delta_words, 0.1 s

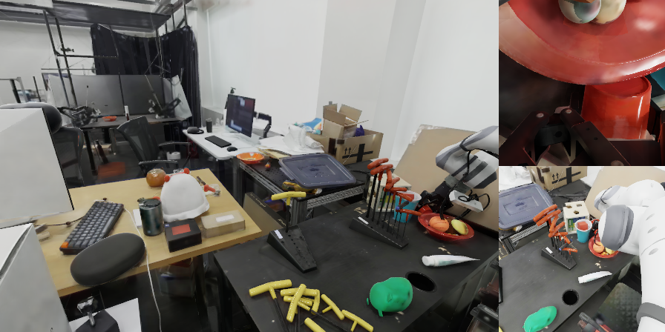R 787 581 952, -36 89 28, -92 -38 2, 60. Camera 611, 0 36 93, 100 -1 0

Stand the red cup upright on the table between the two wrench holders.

R right 4 up 42 away 1 tipaway 0 close 40
